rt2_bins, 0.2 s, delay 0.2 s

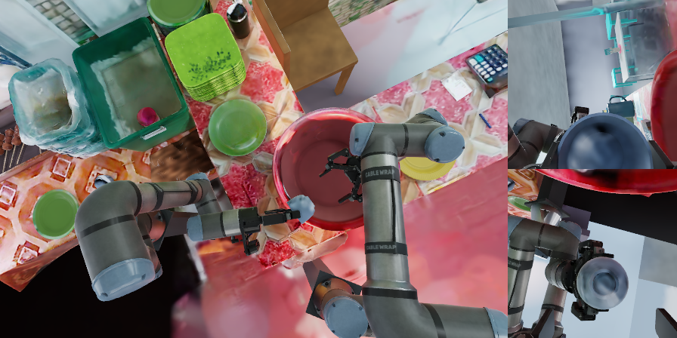R 333 -206 524, -76 57 -30, -54 -82 -20, 88. L 243 -150 492, 49 -87 1, 11 5 -99, 77. Camera 219 -114 1382, 11 14 -98, 35 -93 -10

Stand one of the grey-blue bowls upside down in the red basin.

0 128 128 128 128 128 128 0 128 128 128 128 128 128 146
